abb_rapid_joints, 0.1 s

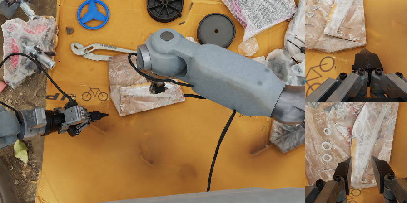R joints -30 73 -40 77 149 42 64, 364 10 61, -1 13 -99, -99 -17 -1, 29. L joints 12 -46 104 -64 -49 -42 12, 295 143 42, 11 -81 -58, -99 -13 0, 0. Camera 120 28 1193, 17 -2 -99, -10 -99 0
T_ROB_R: MoveAbsJ [-30.4,72.7,-39.9,77.2,148.8,41.6,63.5], vmax, fine, tool0;
T_ROB_R: g_MoveTo 28.8;
T_ROB_L: MoveAbsJ [12.0,-46.4,103.9,-64.2,-49.1,-42.4,12.4], vmax, fine, tool0;
T_ROB_L: g_MoveTo 0.0;

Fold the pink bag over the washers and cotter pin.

T_ROB_R: MoveAbsJ [-31.7,74.1,-38.7,74.4,149.3,41.0,61.7], vmax, fine, tool0;
T_ROB_R: g_MoveTo 29.5;
T_ROB_L: MoveAbsJ [13.0,-45.8,101.7,-64.2,-48.4,-41.9,12.9], vmax, fine, tool0;
